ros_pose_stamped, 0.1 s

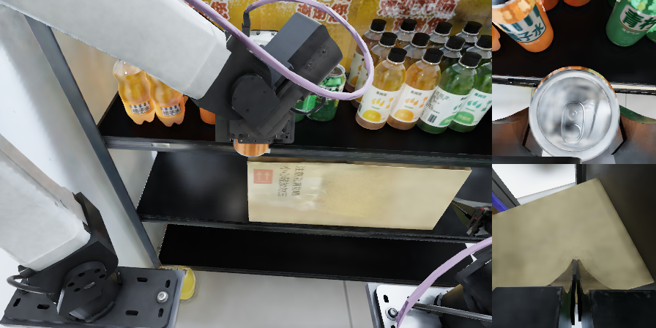R 356 -482 88, 93 29 -25, -28 8 -96, 0. L 268 44 371, 81 7 -58, 8 -100 -2, 65. Camera -115 36 702, 67 3 -74, 6 -100 2
right_pose: {position: {x: 0.3559, y: -0.4820, z: 0.0875}, orientation: {x: -0.597, y: 0.517, z: -0.324, w: 0.521}}
right_gripper: {position: 0.0000}
left_pose: {position: {x: 0.2677, y: 0.0440, z: 0.3707}, orientation: {x: -0.889, y: -0.031, z: -0.456, w: 0.025}}
left_gripper: {position: 0.0650}

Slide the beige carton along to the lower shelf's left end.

right_pose: {position: {x: 0.3555, y: -0.4754, z: 0.0890}, orientation: {x: -0.597, y: 0.522, z: -0.318, w: 0.519}}
left_pose: {position: {x: 0.2801, y: 0.0421, z: 0.3704}, orientation: {x: -0.889, y: -0.032, z: -0.457, w: 0.021}}
left_gripper: {position: 0.0509}
